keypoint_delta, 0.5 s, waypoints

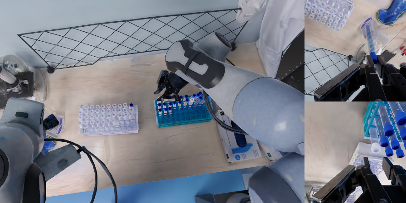R 26 842 317, -54 82 -21, 36 0 -93, 29. L -311 606 129, -26 90 34, -80 0 -59, 12. Camera 979, 0 94 33, 100 0 0

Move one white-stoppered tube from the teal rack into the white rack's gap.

R502507500503502496499502505 L500500500510500507491500493
